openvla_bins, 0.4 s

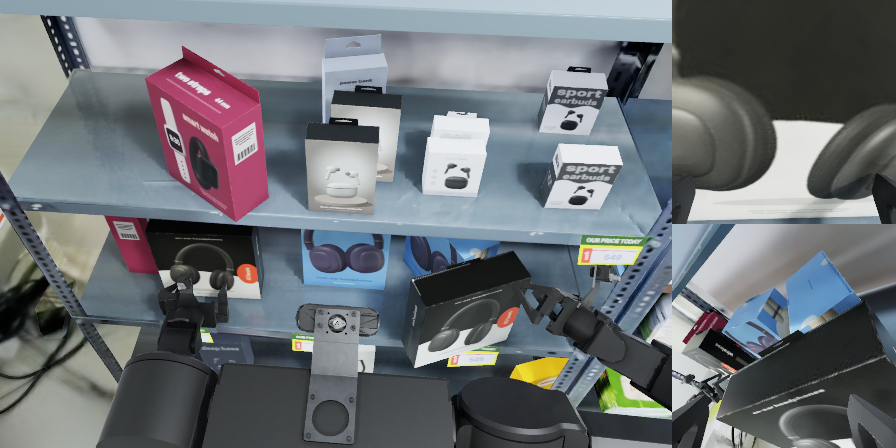R 339 117 1021, -59 -46 66, 65 20 73, 80. L -295 139 1286, 8 -56 83, 100 6 -5, 98. Camera 1124, 0 -65 -76

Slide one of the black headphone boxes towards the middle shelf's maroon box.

144 131 147 124 120 145 180 128 120 135 128 128 128 253
